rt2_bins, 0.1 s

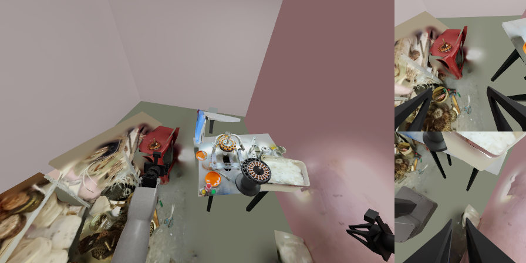R 268 -570 207, 49 27 -83, 50 -87 1, 21. L 608 297 144, 79 10 -60, 0 -99 -16, 89. Base. Camera 158 59 868, 72 0 -70, 0 -100 0

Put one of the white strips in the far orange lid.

0 128 128 128 128 128 128 192 128 128 128 128 128 128 2 132 129 129
